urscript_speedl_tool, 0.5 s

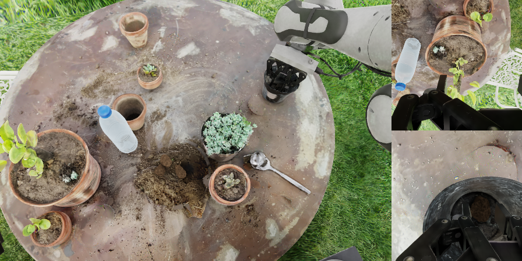R 286 786 528, -18 94 -29, -86 -1 51, 39. L -354 452 5, -16 88 45, -93 2 -36, 89. Camera 841, 0 91 42, 100 0 0

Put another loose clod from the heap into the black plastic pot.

speedl(in_tool([0.152, 0.049, -0.053, 0.00, -0.11, -0.16]), a=5) # right
rq_move(99) # right
speedl(in_tool([0.000, 0.000, 0.000, 0.00, 0.00, 0.00]), a=5) # left
rq_move(0) # left
